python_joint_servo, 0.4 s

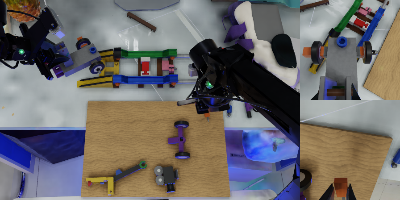R joints 25 98 72 -61 -1 16, 284 -169 66, 1 0 -100, 15 -99 0, 12. L joints -3 99 87 -54 39 50, 396 186 174, 28 -66 -70, -88 -47 9, 22. Camera -5 -2 855, 37 -2 -93, -4 -100 1
right.servo_j([0.442, 1.713, 1.251, -1.057, -0.009, 0.282])
right.gripper.move(0.012)
left.servo_j([-0.044, 1.727, 1.519, -0.937, 0.683, 0.876])
left.gripper.move(0.022)

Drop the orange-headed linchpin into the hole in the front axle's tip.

right.servo_j([0.581, 1.631, 1.216, -0.871, 0.080, 0.251])
right.gripper.move(0.000)
left.gripper.move(0.000)
